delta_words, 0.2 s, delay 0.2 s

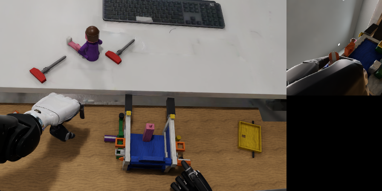R 207 735 332, -49 -63 60, -4 71 71, 16, tips -22 94 166, -23 134 173, -27 102 120, -46 104 116, -64 103 111. L -63 695 388, 34 94 7, 31 -18 93, 43, tips -6 85 166, -5 146 176, 7 99 121, 26 105 118, 44 109 116. Camera 713, 12 81 58, 99 -14 0

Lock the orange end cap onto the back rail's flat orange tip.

R right 4 down 1 away 2 cw 1 close 16t500500500 L left 49 down 24 away 16 tipnear 1 ccw 16 tipright 4 close 2m500500500l500500500
